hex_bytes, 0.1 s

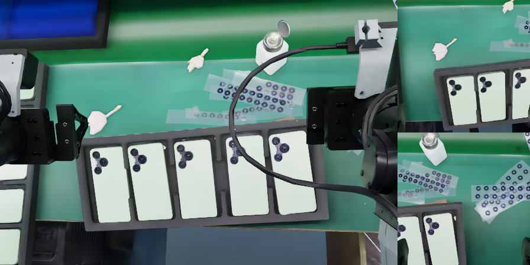R 131 472 165, 0 85 53, 100 1 -1, 91. L -281 453 152, 3 89 46, 100 -1 -4, 98. Camera 770, -14 95 27, 99 15 0

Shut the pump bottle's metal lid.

84E78E93481B8787E2160800800800800800800000
